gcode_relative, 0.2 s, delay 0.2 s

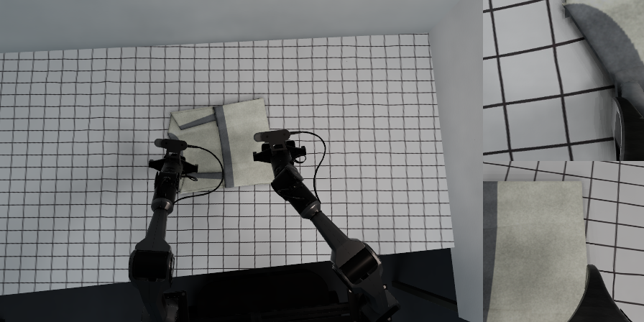R 480 -40 153, 61 4 -79, 8 -100 1, 41. L 460 266 33, 43 1 -90, -14 -99 -8, 12. Camera 240 65 1461, 14 0 -99, -4 -100 0

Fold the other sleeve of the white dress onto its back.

T1 G91 G1 X-6.0 Y-25.8 Z1.0 A0.0 B0.0 C0.0 S41.8
T2 G91 G1 X1.7 Y-9.3 Z22.6 A-1.2 B3.0 C2.4 S0.0
